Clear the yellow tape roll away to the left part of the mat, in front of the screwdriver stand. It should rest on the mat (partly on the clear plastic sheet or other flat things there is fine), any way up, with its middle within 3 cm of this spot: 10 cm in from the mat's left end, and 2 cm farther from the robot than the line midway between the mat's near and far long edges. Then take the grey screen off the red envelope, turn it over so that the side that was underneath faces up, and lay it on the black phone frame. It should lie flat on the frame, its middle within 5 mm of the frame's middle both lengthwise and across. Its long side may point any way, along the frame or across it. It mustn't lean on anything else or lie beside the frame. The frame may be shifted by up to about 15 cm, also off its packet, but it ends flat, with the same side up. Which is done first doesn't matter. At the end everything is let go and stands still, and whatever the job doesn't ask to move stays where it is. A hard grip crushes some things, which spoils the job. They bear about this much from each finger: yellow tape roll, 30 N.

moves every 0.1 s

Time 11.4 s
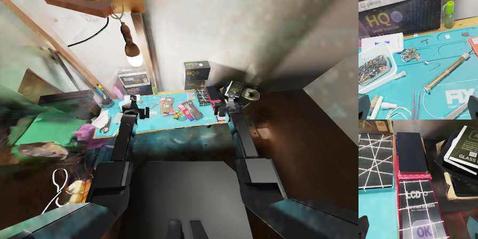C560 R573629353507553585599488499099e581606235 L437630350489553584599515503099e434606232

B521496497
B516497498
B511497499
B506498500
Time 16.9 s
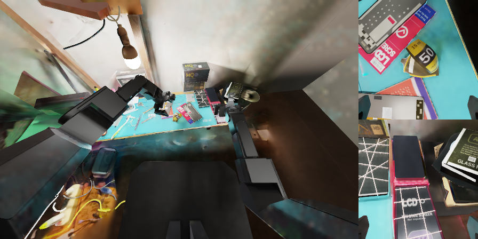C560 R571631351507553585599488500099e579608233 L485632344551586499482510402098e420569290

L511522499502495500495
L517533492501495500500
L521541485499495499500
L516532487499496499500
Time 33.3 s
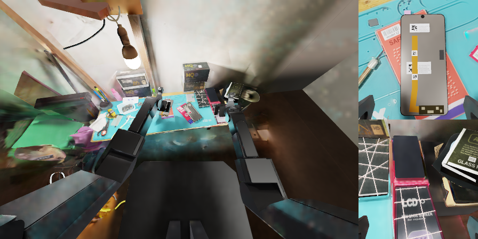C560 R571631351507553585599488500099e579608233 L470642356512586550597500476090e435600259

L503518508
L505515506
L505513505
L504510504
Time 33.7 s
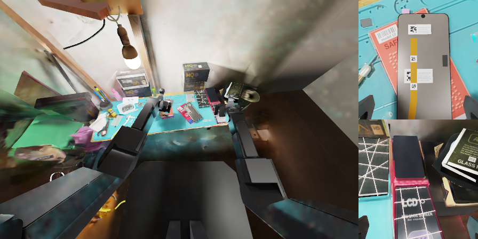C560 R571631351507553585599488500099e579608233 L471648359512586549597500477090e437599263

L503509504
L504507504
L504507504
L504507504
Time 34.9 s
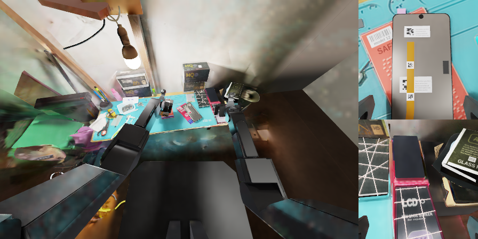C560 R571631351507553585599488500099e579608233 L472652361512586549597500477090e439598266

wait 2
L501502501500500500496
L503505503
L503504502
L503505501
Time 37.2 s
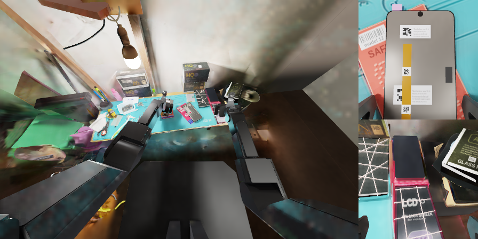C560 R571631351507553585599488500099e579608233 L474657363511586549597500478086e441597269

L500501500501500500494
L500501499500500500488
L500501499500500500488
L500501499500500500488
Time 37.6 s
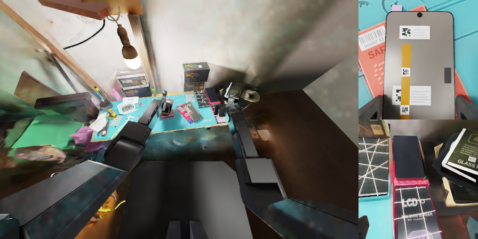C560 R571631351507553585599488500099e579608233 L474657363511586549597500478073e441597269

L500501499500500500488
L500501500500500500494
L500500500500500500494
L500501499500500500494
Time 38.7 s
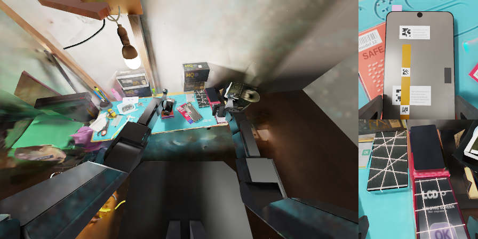C560 R565633349493559580600504505099e579608233 L477653362516587547597495477073e441597268

R483489505497496517500 L504468498501495483500
R482490505497497517500 L504468498502495483500
R483493504496497516500 L506471497502496483500
R481495504496496517500 L507475496501496484500
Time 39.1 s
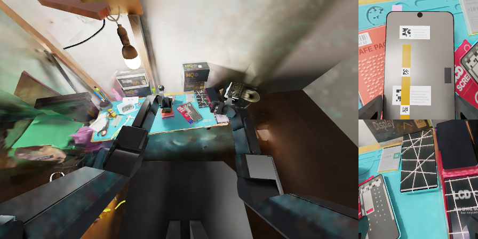C560 R556629350470560574594532512099e577608236 L480642360534581548594470483073e441600262

R483497504495496517500 L505481496501495484500
R484500502494496517500 L509484496501495483500
R483500503494496517500 L509487495500496483500
R483500503494497517500 L509487495500496482500
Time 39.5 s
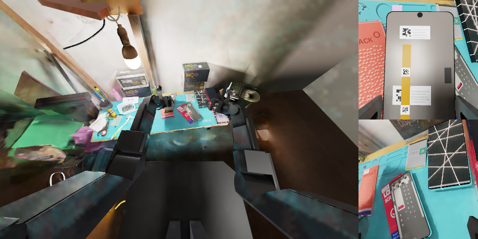C560 R549628350453557567584552515099e575608239 L484638358548573549587452487073e443603258

R482500503494497517500 L508488495500495482500
R481500502494496517500 L509489494500495482500
R481500503494496518500 L510490493500496483500
R482499503494496518500 L509489494500496483500
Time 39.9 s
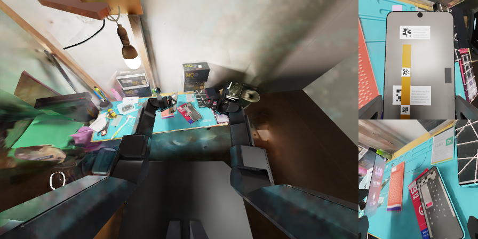C560 R541627350433547558565574515099e572608243 L489634355563558551571430492073e447605253

R482500503494496517500 L509489494500495482500
R481500503494496517500 L509490494500495482500e505505488
R481500502494496518500 L510490493500495483500e503504488
R480500502494496518500 L507492492500496485500
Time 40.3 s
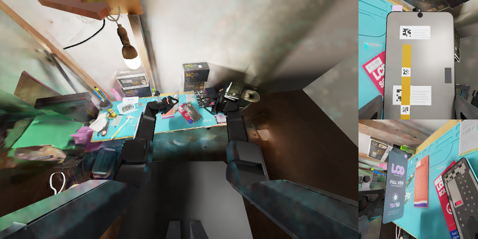C560 R533625349420533550544589513099e568607247 L494630353573542555552415496073e450607249

R481501502493496517500 L510491492500497483500
R480500503493496517500 L511491493499496483500
R480499503494496518500e498496514 L509493494498495483500
R480499502494495518500e501495515 L508494492499495482500e504503488
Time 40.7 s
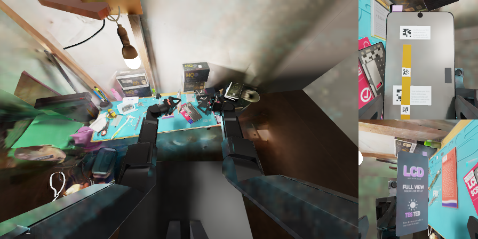C560 R525623350411513543518598508099e565606252 L499625351578522559529404498073e455608245

R479505499493493515500 L509496491498496482500e501503489
R483503502493494516500 L510502489497498486500
R483502505495497510500 L507502492498498488500
R483503506497499504500e501496510 L506501494498498491500
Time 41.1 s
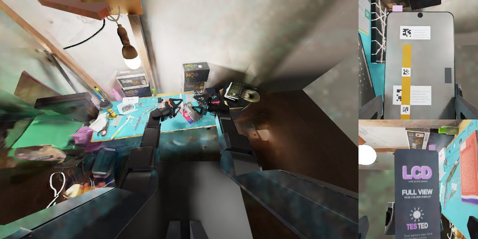C560 R519623351407500537501600501099e564604257 L503623348579508560511401499073e456609242

R487501503e506497506 L501501497498498494500e493501497
R489504501 L498501498499498495500e487500498
R494502503 L501504495499501498500
R494500504 L496504497499499497500
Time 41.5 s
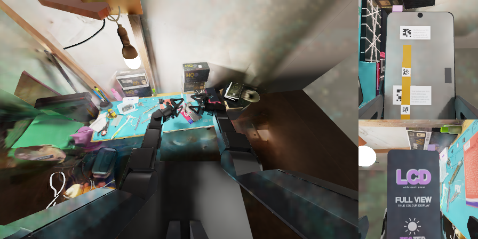C560 R516623351407500536500600501099e565604258 L505622348579502562503400500073e456609242

R492500503 L497504496499499497500
R491501502e506497506 L498504497498499496500e489500498
R492501501e506497505 L496504498499498497500e488500499
R496503499 L497507496
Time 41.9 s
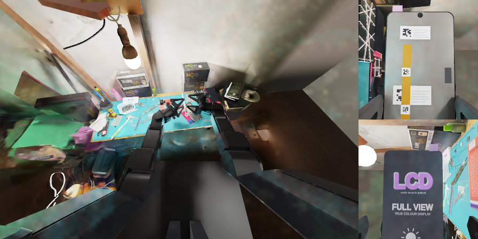C560 R512623352407499536499600501099e565603259 L506621347578498563498400500073e454609242

R504503502 L494507498
R502502501 L495506498
R501501501 L495505498
R501501501 L496504499
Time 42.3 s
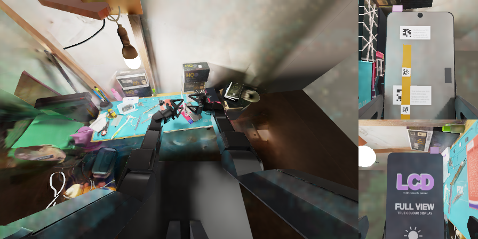C560 R513623352407500536500600501099e565603259 L505622347578499563499400500073e454609241

L497503499
hold
hold
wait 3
R493500504500501501494
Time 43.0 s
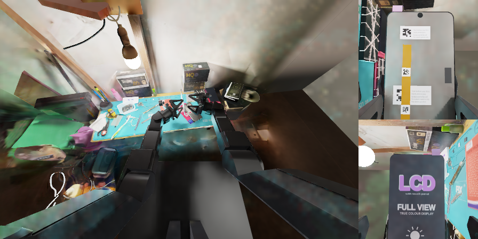C560 R513623352407500536501600501099e566603260 L505623347578500563499400501073e453609241

R487499508499501500494
R482498508499500500495
R480495506
R481498503
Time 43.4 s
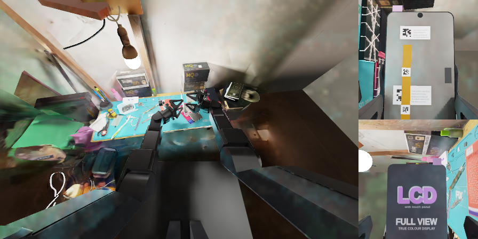C560 R509623355407502537502600500092e564602263 L505623347578500563499400501073e453609241

R485500502499500502500
R488499502
R488498501e500498504
R487497502e501497505
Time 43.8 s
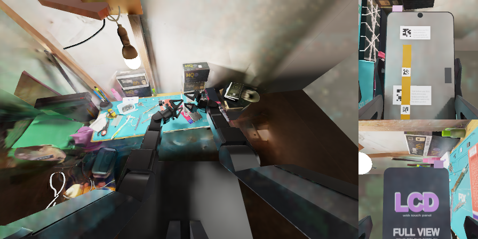C560 R505623356407501537501600499092e563601264 L505623347578500563499400501073e453609241

R488499501
R496500503
R497499501500501500494
R497499500500500501494
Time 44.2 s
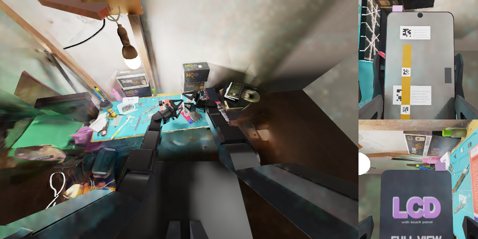C560 R504623357407501538501600500090e563600266 L505623347578500563499400501073e453609241

R497498498501500501488
R497498499500500501488
R497498499500500501488
R498499499501500501488
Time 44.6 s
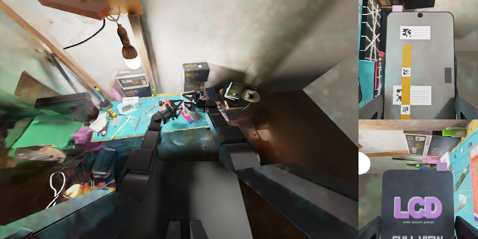C560 R504623357407501537501600500073e563600266 L505623346578500563499400501073e453609241

R498499499501500501488
R499499500500500500488
R499499500500500500494
R499499500500500500494
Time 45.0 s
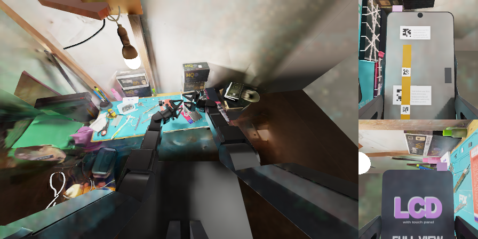C560 R504623357407501537501600500073e563600266 L505623346578500563499400501073e453609241

R498498500500500500494
R499498500500500500504
R499498500
hold
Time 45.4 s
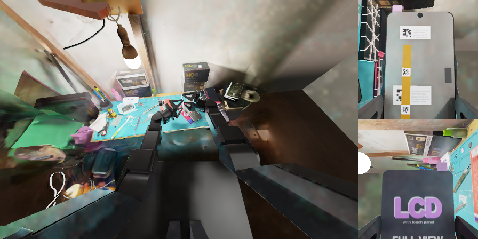C560 R504623357407501537501600500073e563600266 L505623346578500563499400500073e453609241

hold
hold
hold
L501500500500500500520
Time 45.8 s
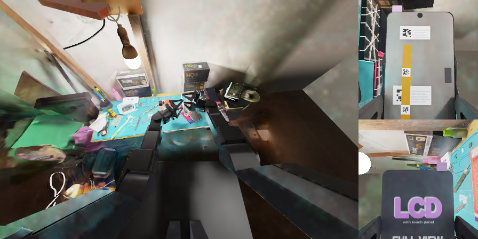C560 R504623357407501537501600500073e563600266 L505623347578500563499400500075e453609241

L501500500499500500520
L501499500500500500514
R501502500 L500499500
R502502500
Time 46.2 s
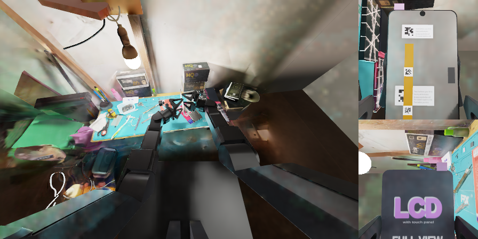C560 R503622357407501537501600500073e562600266 L505623347578500563499400501091e453609241

R502502500
R502502500
R501502500 L491499492
R502502500 L481499485
R504504498502499495500 L470499478
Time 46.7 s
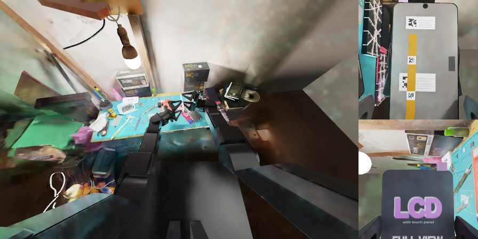C560 R503623357407502537502600500073e563600266 L502624342579500562499400502091e451610237

R507505496504498489500 L465498479e474501475
R510504496504497488500 L468495483e475500479
R513501496505498488500 L470496481
R511503495506498487500 L474494479
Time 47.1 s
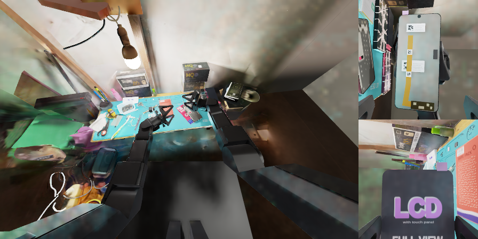C560 R505625356407513535516599505073e566600265 L491624335578500563499400502091e443610229

R509502494505497489500e517499496 L474496480
R511503494505497487500e519498497 L480497491
R514504494507496483500 L491495499
R514503493508496482500 L498494502
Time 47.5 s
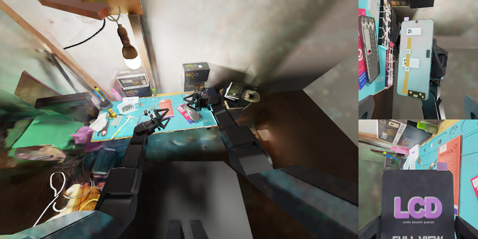C560 R509627354411532532538592514073e573600264 L485624330578501563500400502091e440610223

R513503493507496482500 L498494502
R512502492507496483500 L498495502
R512501493507496483500 L498495502
R512502492507496483500 L498496502
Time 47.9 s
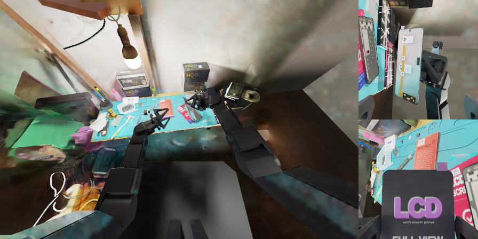C560 R514630351420551531559577524073e579599263 L485624330578500563500400501091e440610223

R512502492507495483500 L499497501
R512503492507495483500
R512503493507496483500
R511503492507496483500
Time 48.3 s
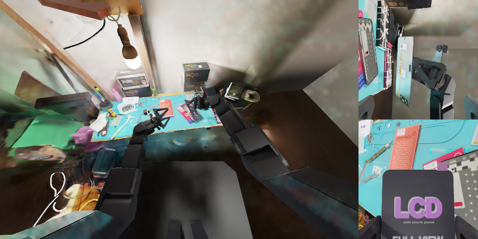C560 R519632349433567532574557534073e584597262 L485623330578500563500400501091e440610223

R510503491507495483500
R511502491507495484500
R512502492507496484500
R512504491506496483500
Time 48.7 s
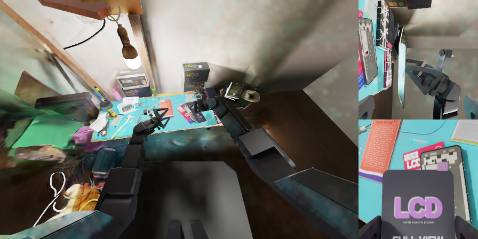C560 R524634347450579536584534543073e588596262 L485623330578500563499400501091e440610223

R510504491506495483500
R509503492507495483500
R509503493506496483500e504500497
R506506496505496486500e500501499
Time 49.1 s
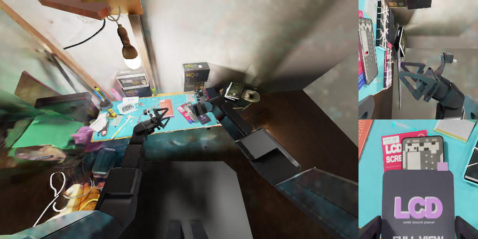C560 R528637345469586541586508550073e590595262 L485623330578500563499400501091e440610223

R502509499504497489500
R499511503502498494500
R495510506
R497509508
